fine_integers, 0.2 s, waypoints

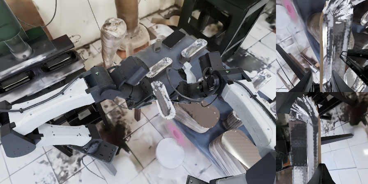R 236 5 209, -10 69 -72, 45 -61 -65, 0. L 194 69 227, 40 -51 -76, 48 -59 65, 23. Camera -120 1 790, 49 19 -85, 36 -93 0
23647,532,20941,-22956,-6066,-1049,42,19369,6937,22672,23203,8241,2921,2276

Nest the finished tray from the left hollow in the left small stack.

27372,1822,20978,-24429,-3477,-1997,0,19464,12154,24922,21860,10085,4309,3215
